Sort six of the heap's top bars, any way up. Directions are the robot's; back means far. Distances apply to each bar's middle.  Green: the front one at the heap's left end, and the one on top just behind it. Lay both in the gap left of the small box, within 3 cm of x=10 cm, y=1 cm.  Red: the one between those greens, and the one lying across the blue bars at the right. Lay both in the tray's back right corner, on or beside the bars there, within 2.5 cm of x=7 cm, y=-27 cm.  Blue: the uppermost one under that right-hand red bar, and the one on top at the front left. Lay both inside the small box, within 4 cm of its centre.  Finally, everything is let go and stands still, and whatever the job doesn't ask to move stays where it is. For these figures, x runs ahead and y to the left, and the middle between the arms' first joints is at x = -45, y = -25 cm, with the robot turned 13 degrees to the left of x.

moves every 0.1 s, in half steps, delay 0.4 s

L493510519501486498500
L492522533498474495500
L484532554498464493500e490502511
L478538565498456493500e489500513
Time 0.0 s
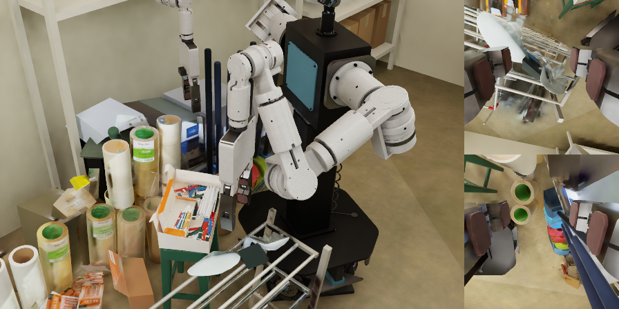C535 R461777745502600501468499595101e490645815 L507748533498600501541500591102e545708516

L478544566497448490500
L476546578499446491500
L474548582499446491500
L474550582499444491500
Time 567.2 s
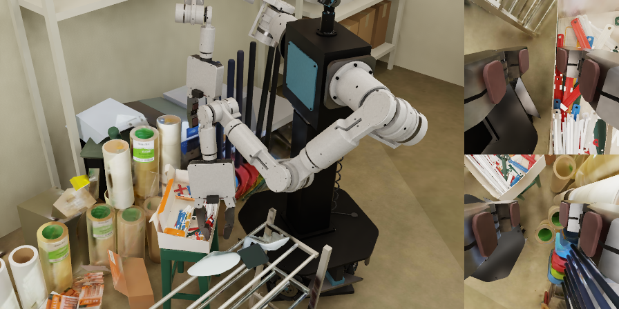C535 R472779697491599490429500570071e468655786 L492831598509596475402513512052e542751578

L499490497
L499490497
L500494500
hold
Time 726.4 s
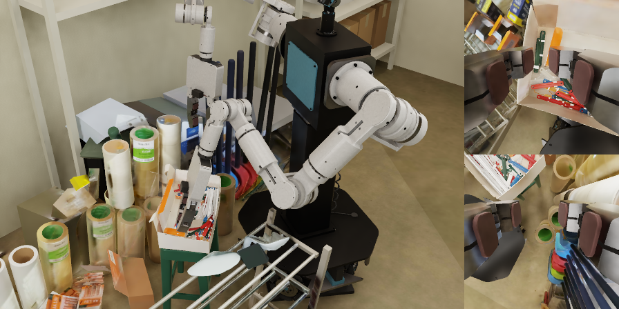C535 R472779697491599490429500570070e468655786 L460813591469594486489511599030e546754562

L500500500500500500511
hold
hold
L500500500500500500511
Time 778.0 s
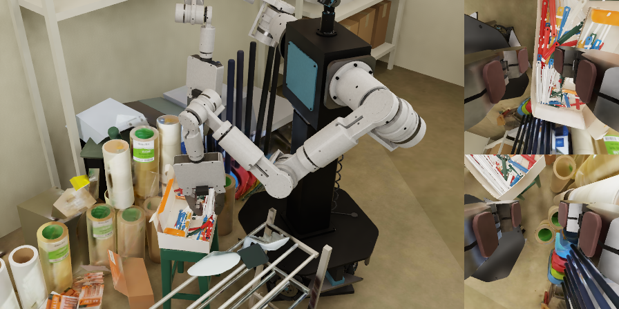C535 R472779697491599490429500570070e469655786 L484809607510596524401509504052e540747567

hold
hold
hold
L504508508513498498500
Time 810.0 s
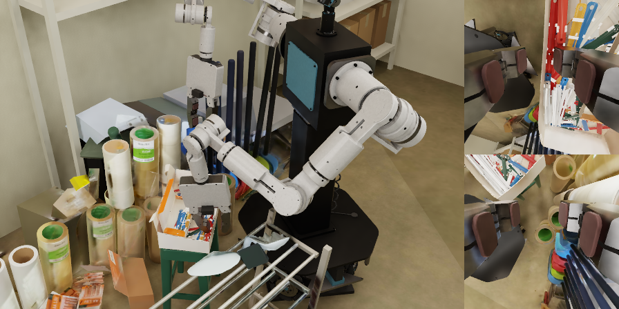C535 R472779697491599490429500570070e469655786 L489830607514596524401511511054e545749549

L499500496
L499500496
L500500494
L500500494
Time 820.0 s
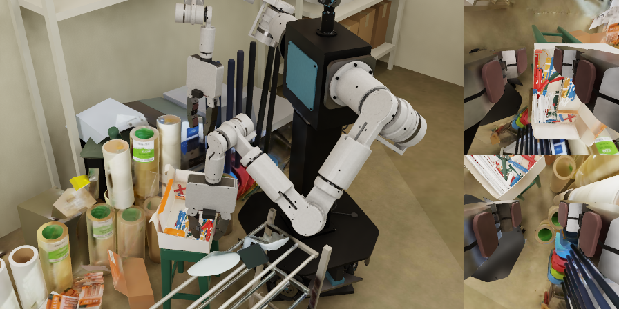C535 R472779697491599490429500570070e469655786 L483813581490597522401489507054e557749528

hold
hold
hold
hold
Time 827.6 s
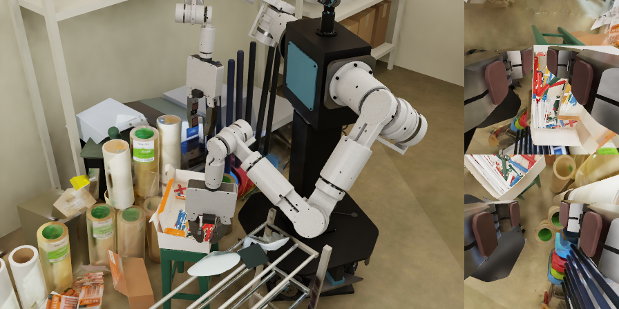C535 R472779697491599490429500570071e469655786 L482819582490597522401488506034e558752529

L500500500
L502498501
hold
hold
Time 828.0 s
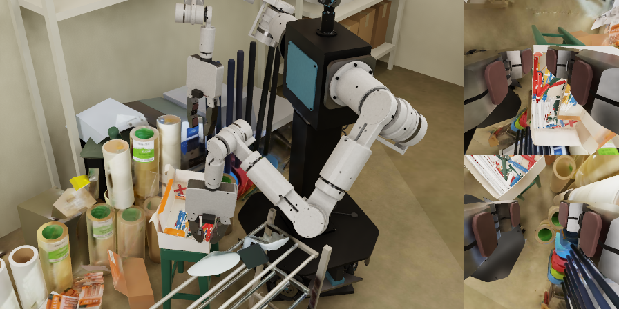C535 R472779697491599490429500570070e469655786 L482819582490597522401489506034e558752529

hold
L500502500
L500504500
L500504500
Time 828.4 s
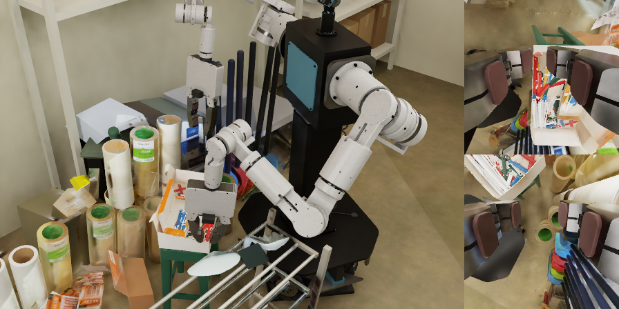C535 R472779697491599490429500570068e469655786 L482819582490597522401489506034e558751529

L500500500
hold
hold
L502498501
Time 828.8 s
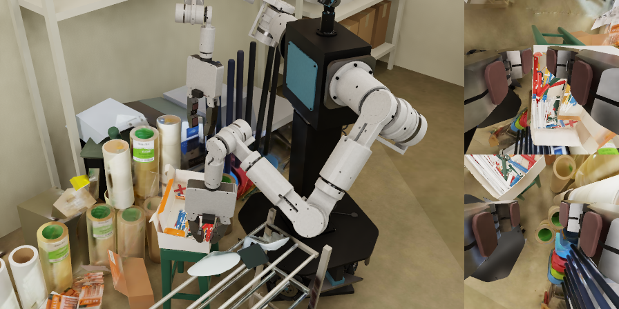C535 R472779697491599490429500570071e469655786 L482819582490597522401489506034e558751529

L503496499
hold
hold
hold
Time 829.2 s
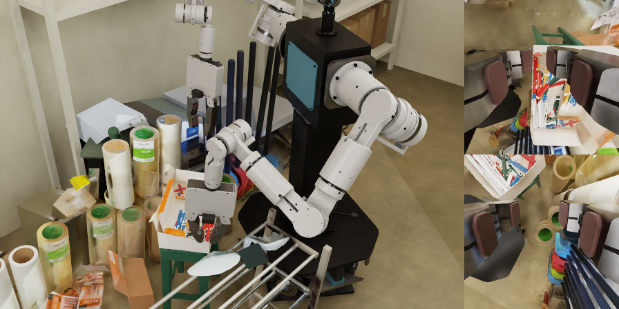C535 R472779697491599490429500570070e469655786 L482819582490597522401489506034e558752529

hold
hold
hold
hold
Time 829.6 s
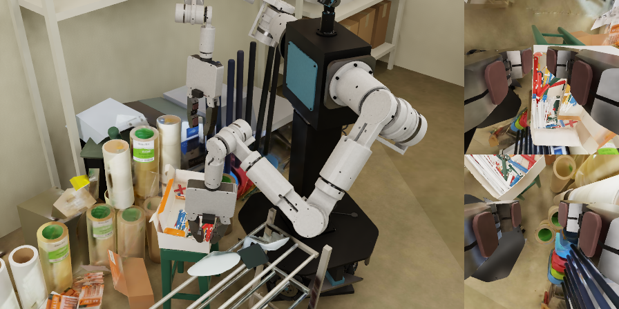C535 R472779697491599490429500570070e469655786 L482819582490597522401489506034e558751529

hold
hold
hold
hold
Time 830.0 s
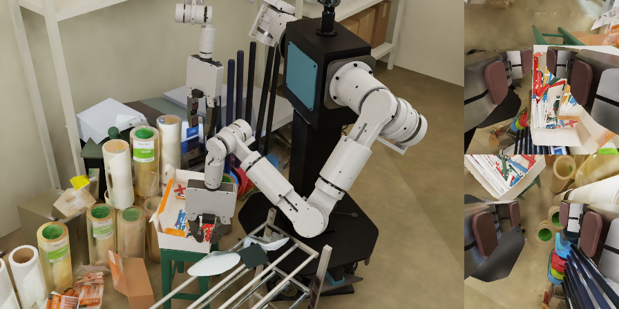C535 R472779697491599490429500570071e469655786 L482819582490597522401489506034e558751529

hold
hold
hold
hold
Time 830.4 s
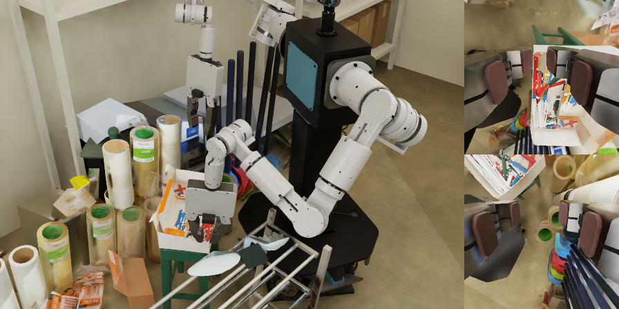C535 R472779697491599490429500570070e469655786 L482819582490597522401489506034e558751529

hold
hold
hold
hold
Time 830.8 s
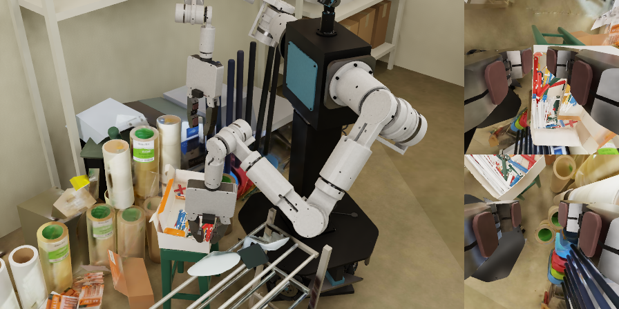C535 R472779697491599490429500570070e469655786 L482819582490597522401489506034e558751529

hold
hold
hold
hold
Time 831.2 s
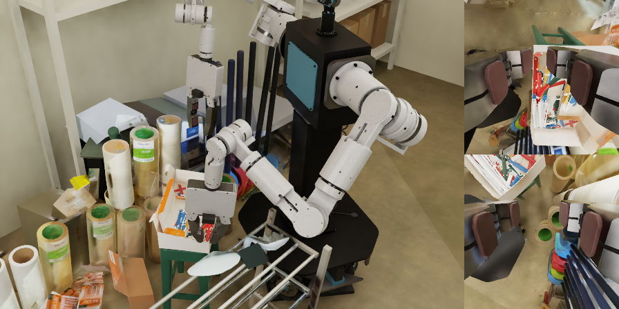C535 R472779697491599490429500570071e469655786 L482819582490597522401489506034e558751529

hold
hold
hold
hold
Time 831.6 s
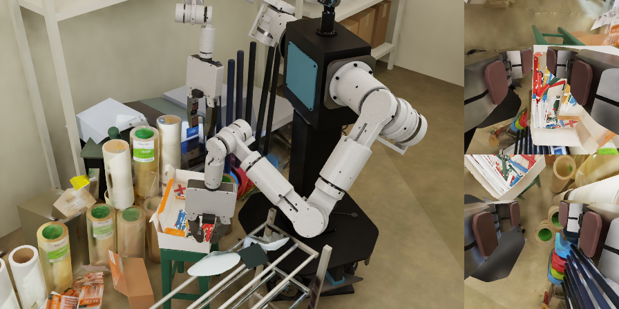C535 R472779697491599490429500570070e469655786 L482819582490597522401489506034e558751529

hold
hold
hold
hold
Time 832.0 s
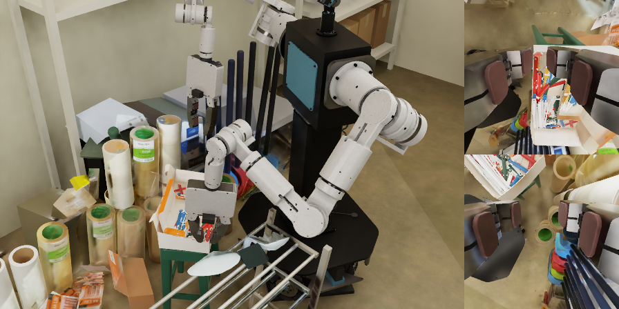C535 R472779697491599490429500570070e469655786 L482819582490597522401489506034e558751529

hold
hold
hold
hold
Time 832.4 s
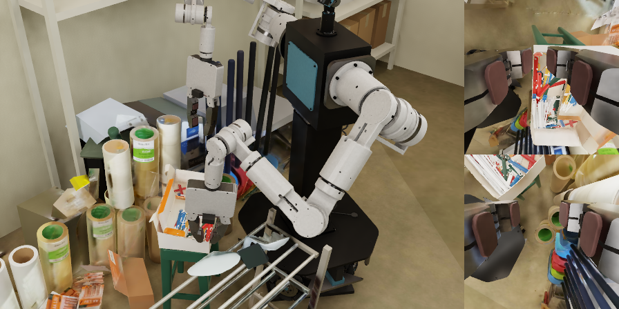C535 R472779697491599490429500570071e469655786 L482819582490597522401489506034e558751529

L499500502500500500495
L499502502500500500495
L500502500500500500495
hold
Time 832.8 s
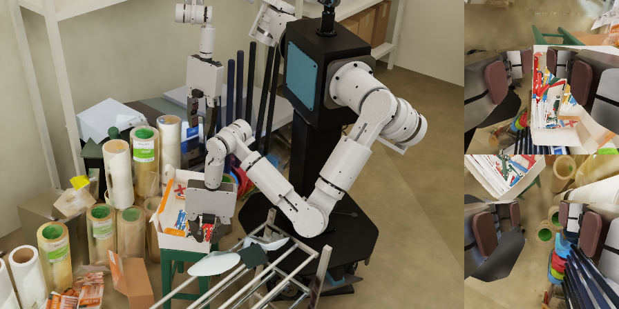C535 R472779697491599490429500570070e469655786 L482819582490597522401489506034e558751529

L503502499
hold
hold
hold
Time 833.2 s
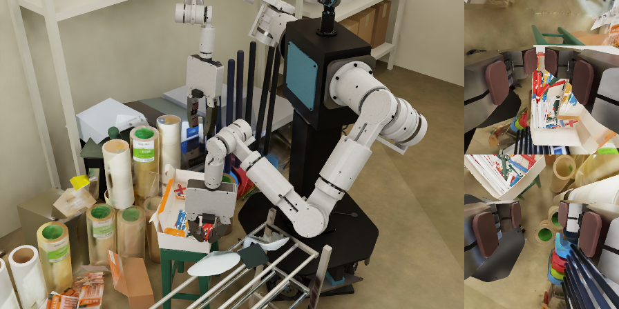C535 R472779697491599490429500570070e469655786 L482819582490597522401489506022e558752529

hold
hold
hold
hold
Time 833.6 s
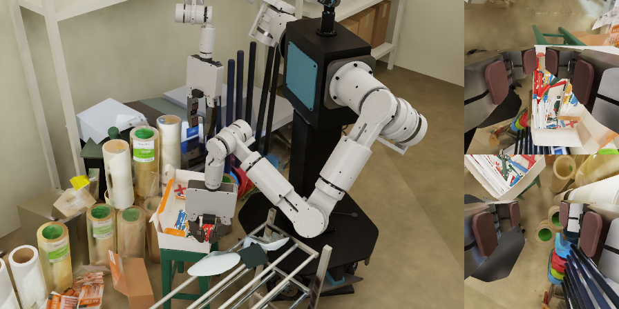C535 R472779697491599490429500570071e469655786 L483819582491597522401489506022e558752529

hold
hold
hold
hold
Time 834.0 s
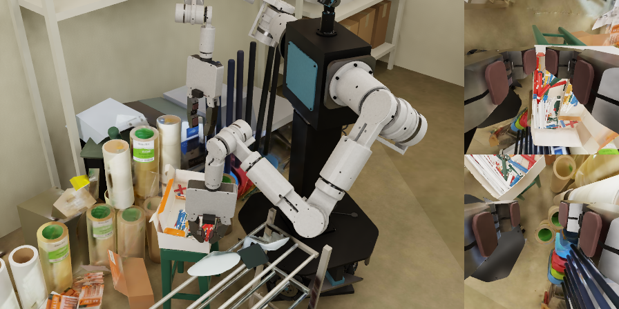C535 R472779697491599490429500570070e469655786 L483819582491597522401489506022e558752529

hold
hold
hold
L499492502
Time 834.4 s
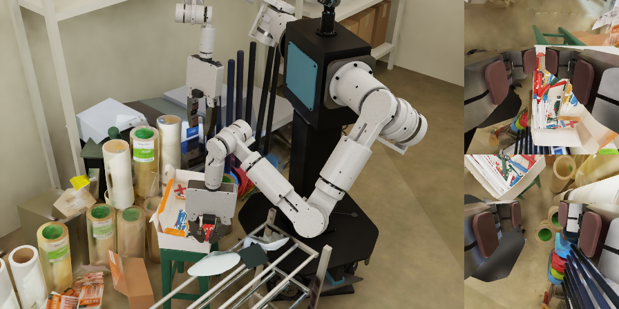C535 R472779697491599490429500570070e469655786 L483819582491597522401489506022e558752529

L499484502
L496472505
L493464508
L490458509
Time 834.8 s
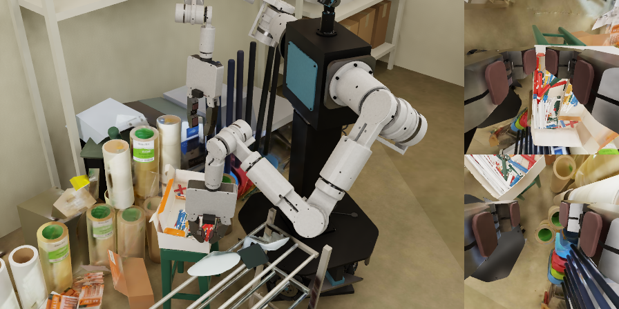C535 R472779697491599490429500570071e469655786 L483819582491597522401489506022e558751529

L488452509
L492470505
L495490502
hold
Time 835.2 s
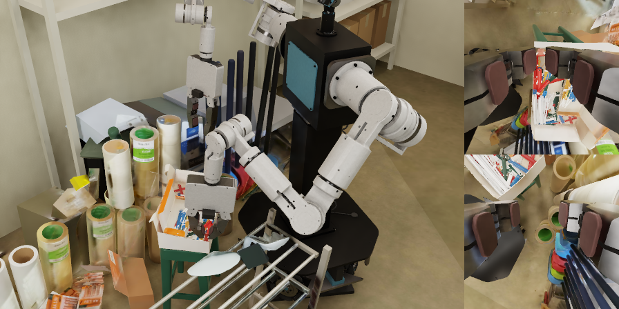C535 R472779697491599490429500570070e469655786 L482814583491597521401490506022e555749530

hold
hold
hold
hold
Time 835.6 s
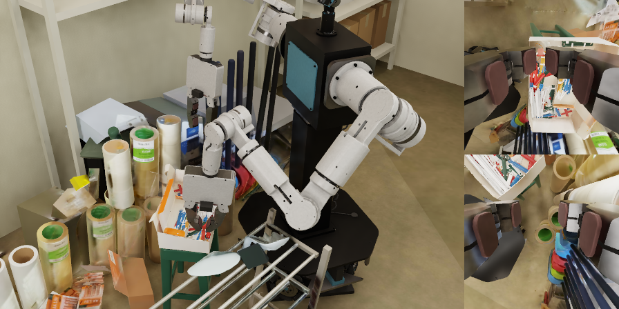C535 R472779697491599490429500570070e469655786 L481808584490597522401488507022e553746530

hold
hold
hold
hold
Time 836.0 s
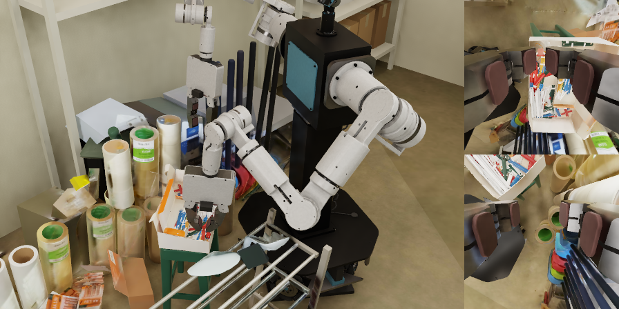C535 R472779697491599490429500570071e469655786 L481808584490597522401488507022e552746530

hold
hold
hold
hold
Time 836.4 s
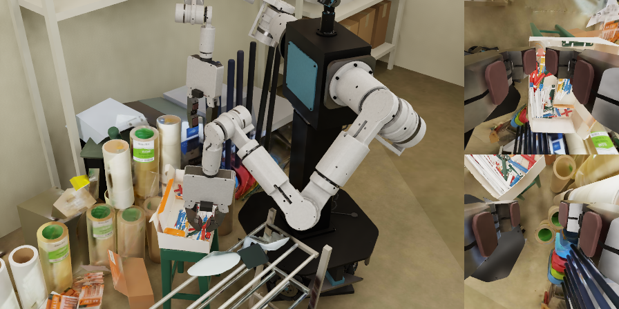C535 R472779697491599490429500570070e469655786 L481808584490597522401488507022e552746530

hold
hold
hold
hold
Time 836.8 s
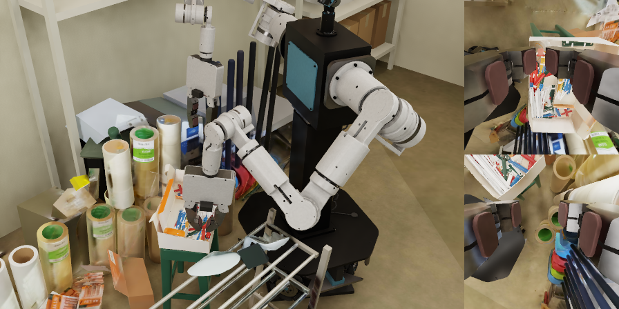C535 R472779697491599490429500570070e469655786 L481808584490597522401488507022e552746530

hold
hold
hold
hold
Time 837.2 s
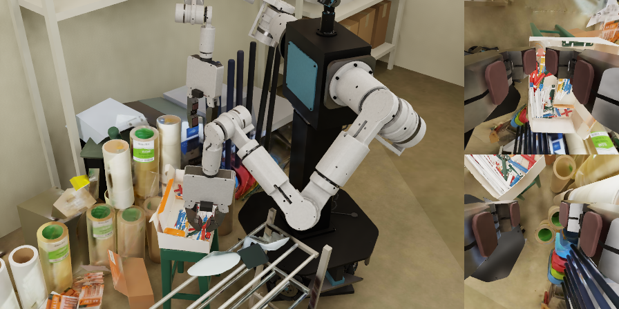C535 R472779697491599490429500570071e469655786 L481808584490597522401488507022e552746530

hold
hold
hold
hold
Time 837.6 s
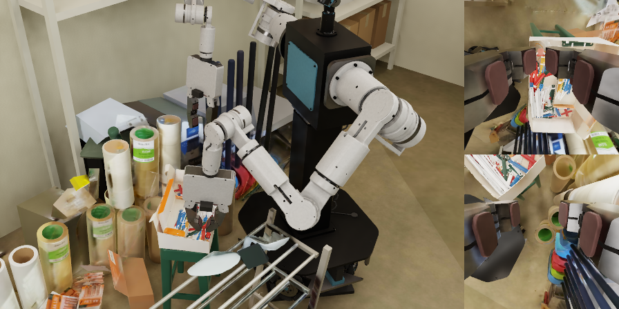C535 R472779697491599490429500570070e469655786 L481808584490597522401488507022e552746530

hold
hold
hold
hold
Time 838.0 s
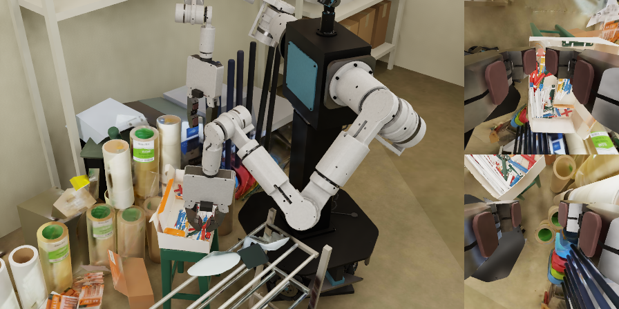C535 R472779697491599490429500570070e469655786 L481808584490597522401488507022e552746530

hold
hold
hold
hold
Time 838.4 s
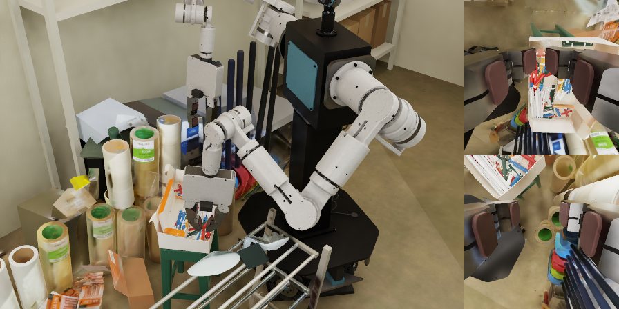C535 R472779697491599490429500570071e469655786 L481808584490597522401488507022e552746530

hold
hold
hold
hold
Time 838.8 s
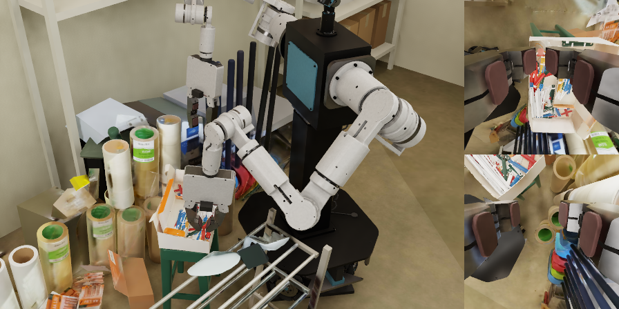C535 R472779697491599490429500570070e469655786 L481808584490597522401488507022e552746530

hold
hold
hold
hold
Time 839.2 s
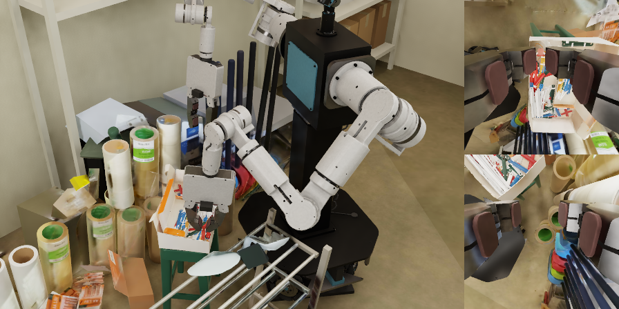C535 R472779697491599490429500570070e469655786 L481808584490597522401488507022e552746530

hold
hold
L484490522497514503500
L469482544493526508500
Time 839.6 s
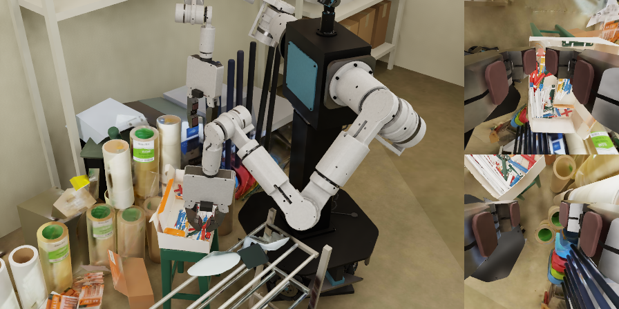C535 R472779697491599490429500570071e469655786 L481808584490597522401488507022e552746530

L454472562491536512500
L448466572490544511500
L456470573489548513500
L465478572488550515500
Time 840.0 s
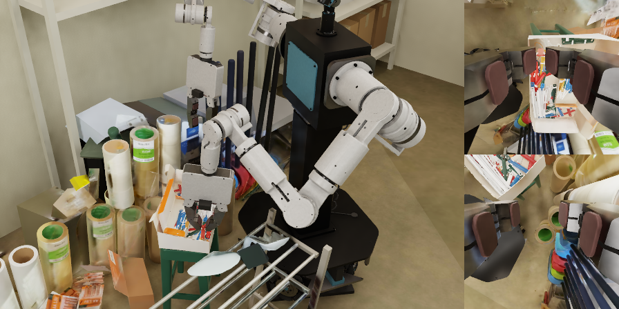C535 R472779697491599490429500570070e469655786 L479807587491597520402488513022e550744532

L482488568486552514500
L493496566486556514500e482500549
L496498564486558516500e488512549
L499500568487556517500
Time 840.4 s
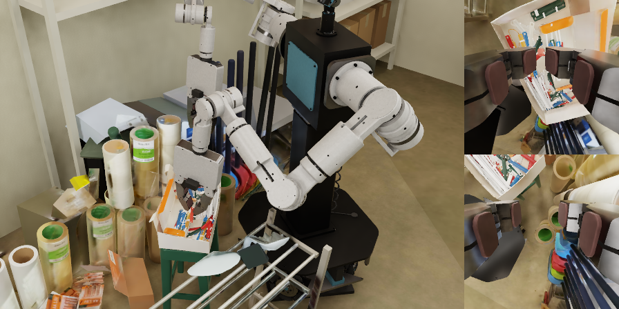C535 R472779697491599490429500570070e469655786 L470801602487598517413481546022e540736541

L499500566488556515500
L498500563486556514500
L496498563486556516500e495514549
L498498563486558516500e500524553
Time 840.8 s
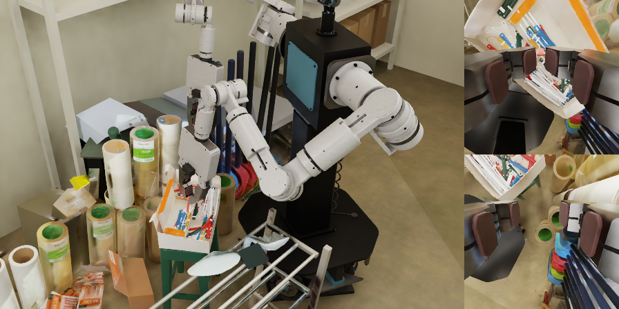C535 R472779697491599490429500570071e469655786 L467800615482598512442480579022e536734551

L502504571488556515500
L497502565487556517500
L492510557486556516500e503518537
L485516552486556516500e515540552
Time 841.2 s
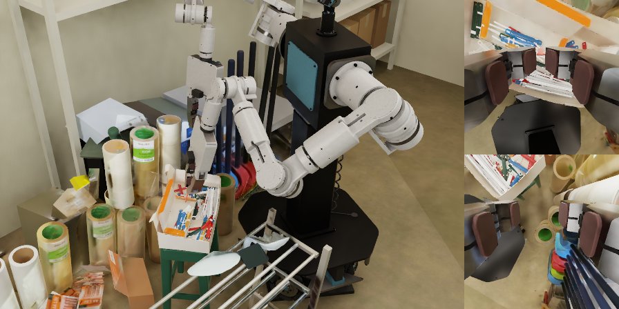C535 R472779697491599490429500570070e469655786 L467800628475596511484485598022e534734557

L485524558487556512500
L481526551486556514500
L480526550488556515500e522540538
L481530551487554512500
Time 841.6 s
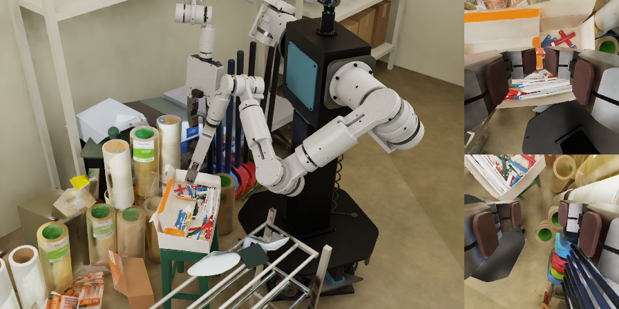C535 R472779697491599490429500570070e469655786 L465801642468594513529496596022e534737564

L481526546489550513500
L481524540489548513500e516524521
L489520530490536509500e514520520
L494514523495524507500
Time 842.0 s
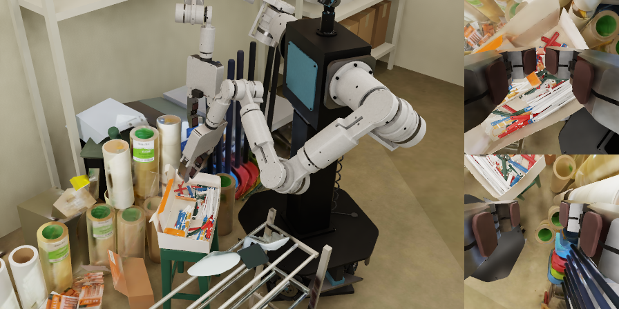C535 R472779697491599490429500570071e469655786 L460806653464592518566511574022e538745572

L496506511499512504500
hold
hold
hold
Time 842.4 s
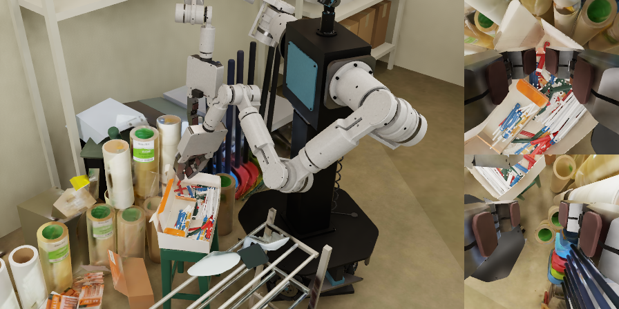C535 R472779697491599490429500570070e469655786 L457810661462590523584523549022e540748576

hold
hold
hold
hold
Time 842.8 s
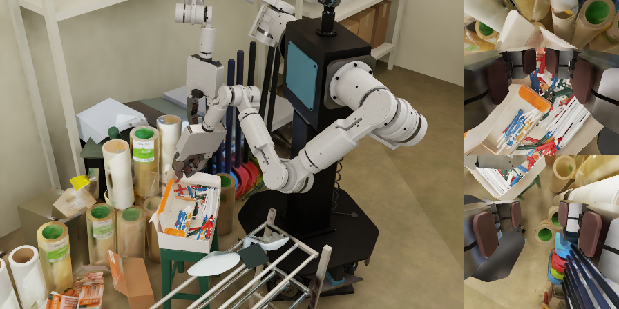C535 R472779697491599490429500570070e469655786 L456810662462589524585524547022e540748576

hold
hold
hold
hold
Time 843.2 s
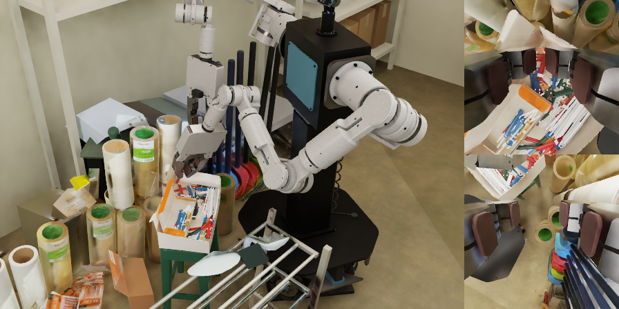C535 R472779697491599490429500570071e469655786 L456810662462589524585524547022e540748576

hold
hold
hold
hold
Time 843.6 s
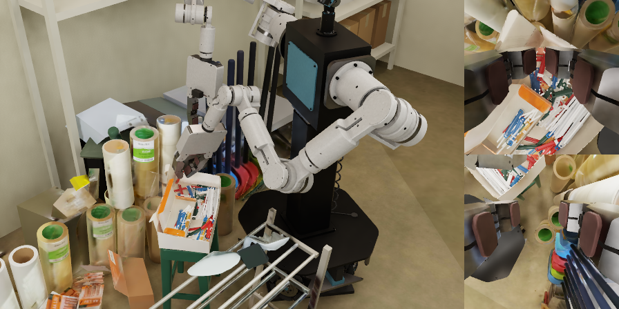C535 R472779697491599490429500570070e469655786 L456810662462589524585524547022e540748576

hold
hold
hold
hold
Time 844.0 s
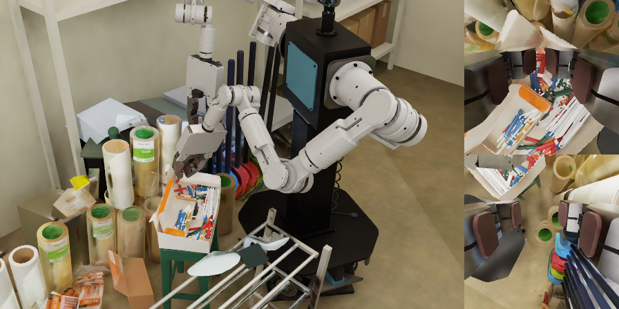C535 R472779697491599490429500570070e469655786 L456810662462589524585524547022e540748576

hold
hold
hold
hold
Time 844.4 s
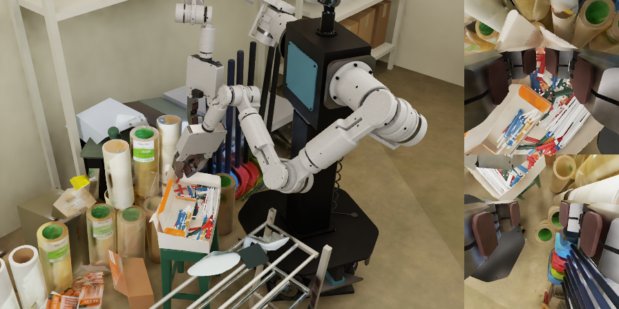C535 R472779697491599490429500570071e469655786 L456810662462589524585524547022e540748576

hold
hold
hold
hold
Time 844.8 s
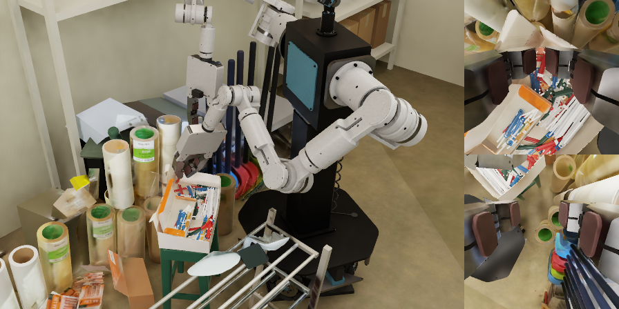C535 R472779697491599490429500570070e469655786 L456810662462589524585524547022e540748576

hold
hold
hold
hold
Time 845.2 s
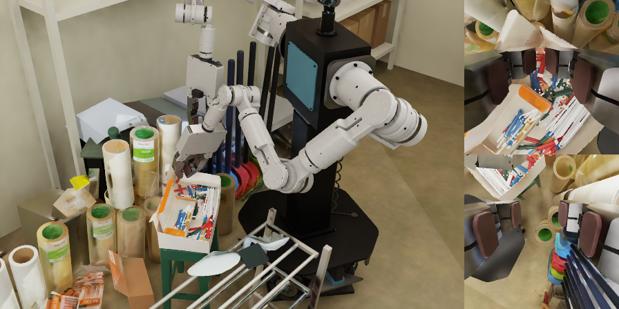C535 R472779697491599490429500570070e469655786 L456810662462589524585524547022e540748576

hold
hold
hold
hold
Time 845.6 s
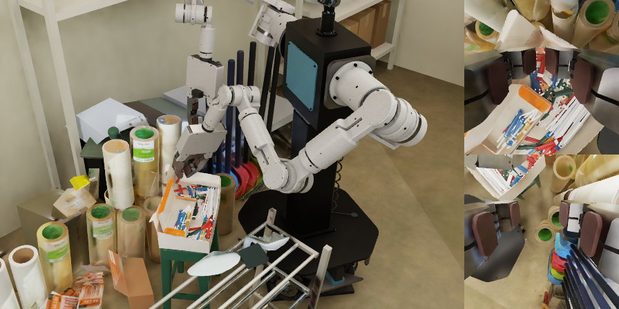C535 R472779697491599490429500570071e469655786 L456810662462589524585524547022e540748576

hold
hold
hold
hold
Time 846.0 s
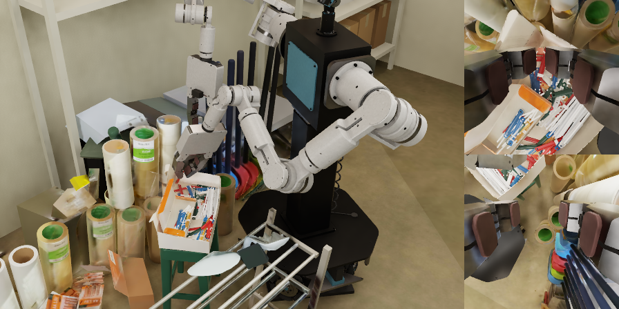C535 R472779697491599490429500570070e469655786 L456810662462589524585524547022e540748576

hold
hold
hold
hold
